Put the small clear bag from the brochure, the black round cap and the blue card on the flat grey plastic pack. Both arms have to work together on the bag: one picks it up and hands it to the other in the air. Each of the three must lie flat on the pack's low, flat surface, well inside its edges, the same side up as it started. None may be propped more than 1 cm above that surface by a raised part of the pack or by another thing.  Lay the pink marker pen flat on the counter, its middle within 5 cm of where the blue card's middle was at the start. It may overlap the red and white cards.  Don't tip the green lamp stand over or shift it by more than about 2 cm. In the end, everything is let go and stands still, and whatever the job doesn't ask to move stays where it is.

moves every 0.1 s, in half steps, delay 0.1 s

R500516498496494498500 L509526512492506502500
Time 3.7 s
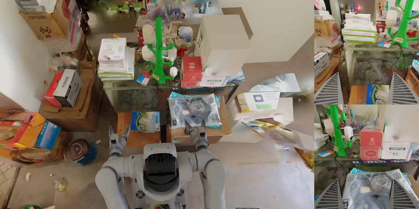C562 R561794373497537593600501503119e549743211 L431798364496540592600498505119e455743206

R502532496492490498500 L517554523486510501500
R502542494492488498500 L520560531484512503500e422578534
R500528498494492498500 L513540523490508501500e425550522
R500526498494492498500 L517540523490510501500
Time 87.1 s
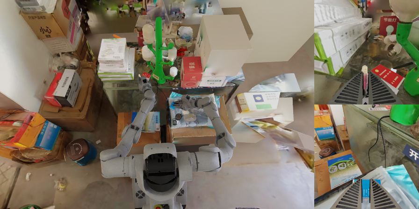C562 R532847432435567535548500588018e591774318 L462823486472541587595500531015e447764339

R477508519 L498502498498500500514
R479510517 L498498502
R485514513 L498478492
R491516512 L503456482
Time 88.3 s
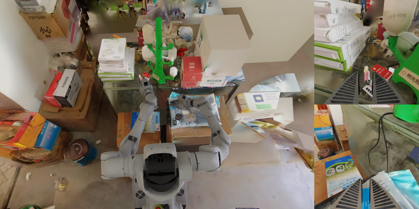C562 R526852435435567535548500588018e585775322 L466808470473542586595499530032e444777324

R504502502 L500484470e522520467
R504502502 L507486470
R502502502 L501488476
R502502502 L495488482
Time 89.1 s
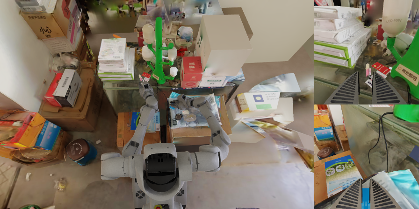C562 R526852435435567535548500588018e585776322 L467804461473543586595500530032e448781316

R504502502 L495492490
R502500502 L493492490
L492494494
L492494498
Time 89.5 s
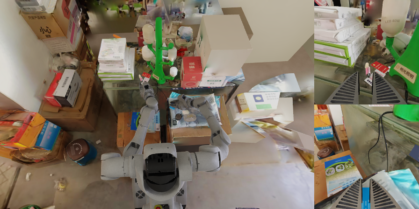C562 R526852435435567536548500588018e585776322 L468804459473543586595499530032e449782315

L492494500
L492494500
L492496500
L492496500
L496496500
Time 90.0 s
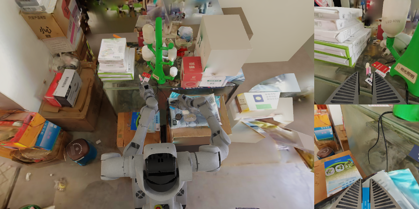C562 R526852436435567536548500588018e585776322 L467804459473543586595499530032e449782314

L496496500
L496496500
L494498502
L494498502
L496498500
L496498500
L496498502
L496498502
L496498500
R502502500 L496498500
R502504498 L496498502
R508504496 L496498502
R512502493 L496498500
R519502489 L496498500
R523502487 L496498500
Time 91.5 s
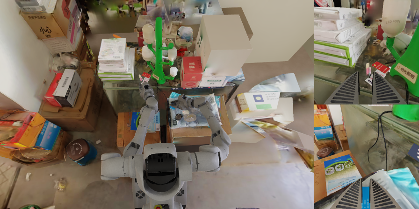C562 R528852435435567536548499588018e585775321 L467803459473543586595500530032e449782314

R523502485 L496498502
R523502483 L496498502
R523502483
R521502483
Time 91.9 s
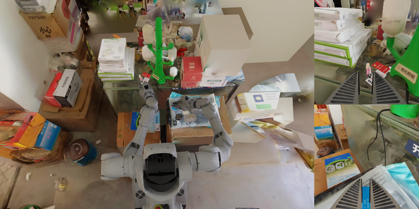C562 R532852433435567536548499588018e588775319 L467803459473543586595500530032e449782314

R515502489
R513502489
R513502489
R513502489
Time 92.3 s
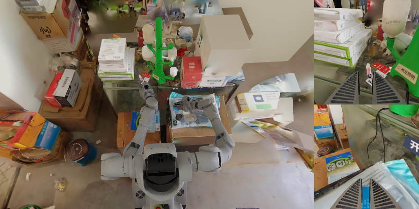C562 R535852431435567536548499588018e590775317 L467803459472542586595500530032e449782315

R510502491
R510502493
R510502493
R512502491
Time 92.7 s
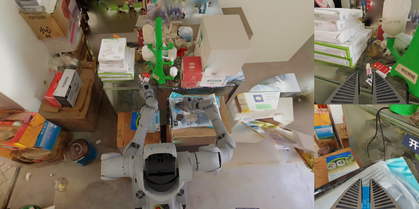C562 R536852430435567536548499588018e591775316 L467803459472542586595500530032e449782315

R510502491
R506502492
R504502494
R502502496
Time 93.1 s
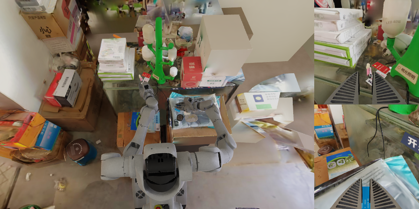C562 R538852430435567536548499588018e592775316 L467803459472542586595500531032e449782315

R502502496
R502502496
R502502496
R502502496
R502502496
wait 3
R498486500
R498470502
R523444487500500502520
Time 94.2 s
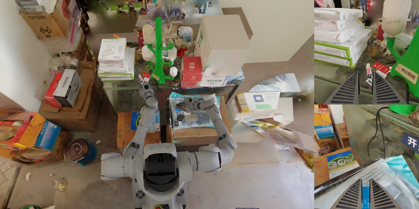C562 R538851429435567536548500588018e593774315 L467803459472542586595500531032e449782315

R551430473500500502520
R570430459498498498535
R577432452498498498526
R579430452500500498537
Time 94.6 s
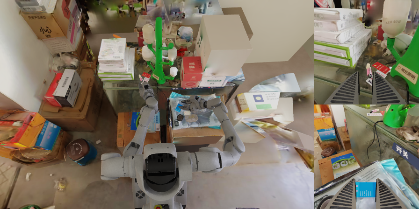C562 R548836425434566536548500588053e603769310 L467803459472542586595500531032e449782315

R579434450498500498526
R544468464496498498513
R513500483
R496502496
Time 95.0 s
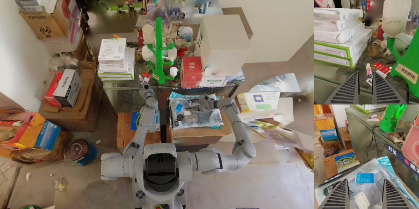C562 R561825418435567536548500588083e612762303 L467803459472542586595500531032e449782315

R496502496
R496502498
R494500498
R494500498
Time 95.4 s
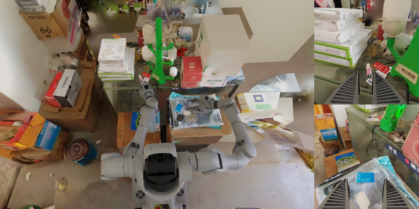C562 R561825418435567535548500588083e612762303 L467803459472542586595500531032e449782315

R496500498
R496500500
R496500500
R496500498
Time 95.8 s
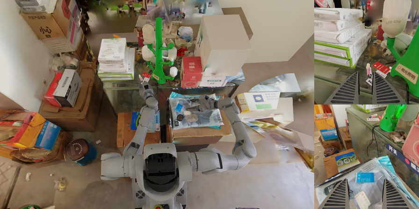C562 R561825417435567535548500588083e612762303 L467803459472542586595500531032e449782315

R496500498
R496500500
R496500500
R496500500
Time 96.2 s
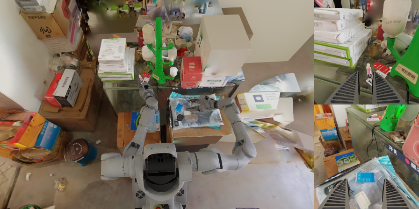C562 R561825417435567535548500588083e612762303 L467803459472542586595500531032e449782315

R496500500
R496500500
R496500500
done
